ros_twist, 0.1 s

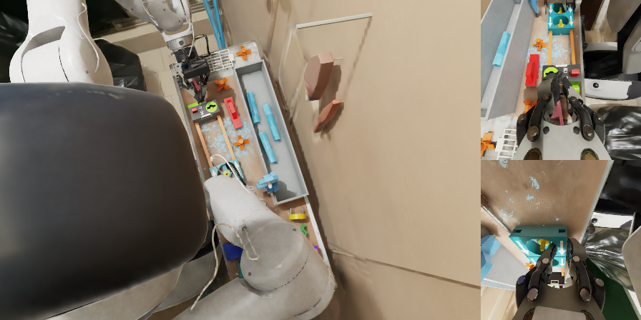R 187 35 21, -1 10 -99, -100 -7 0, 19. L 195 325 70, 8 -86 -50, -100 -8 -1, 0. Camera 216 -62 1056, 5 18 -98, 97 -25 0

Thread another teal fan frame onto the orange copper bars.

right_twist: {linear: {x: 0.000, y: 0.000, z: 0.000}, angular: {x: 0.00, y: 0.00, z: 0.00}}
right_gripper: {position: 0.000}
left_twist: {linear: {x: -0.008, y: 0.013, z: -0.070}, angular: {x: -0.10, y: 0.05, z: -0.04}}
left_gripper: {position: 0.000}
